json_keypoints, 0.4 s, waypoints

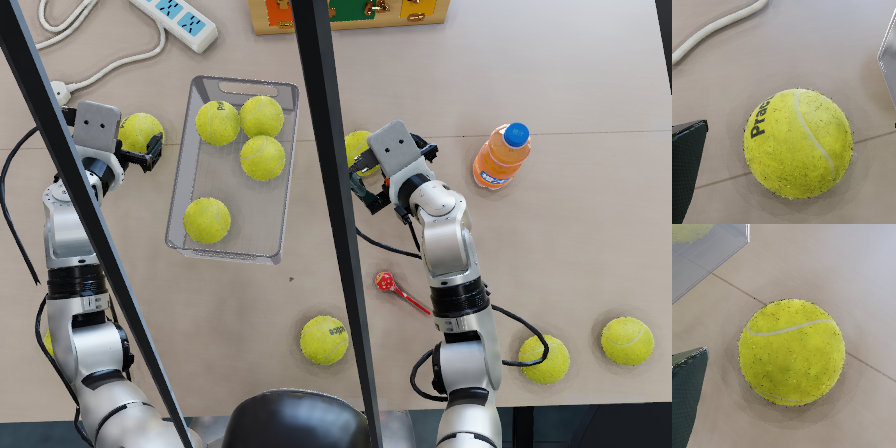R 426 -25 85, 63 53 -57, 66 -75 4, 82. L 414 316 84, 82 -5 -58, -9 -100 -4, 82. Camera 98 -16 932, 25 3 -97, 13 -99 0
{"right": {"points": [350.4, -88.7, 153.1, 392.7, 12.9, 83.1, 459.8, -63.8, 86.7]}, "left": {"points": [316.6, 321.8, 152.8, 409.9, 265.4, 81.5, 419.0, 366.4, 85.7]}}

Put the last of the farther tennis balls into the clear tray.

{"right": {"points": [355.1, -77.8, 146.6, 399.9, 22.4, 76.1, 465.9, -55.5, 81.5]}, "left": {"points": [316.5, 321.8, 152.7, 409.9, 265.0, 81.5, 419.0, 366.7, 85.7]}}
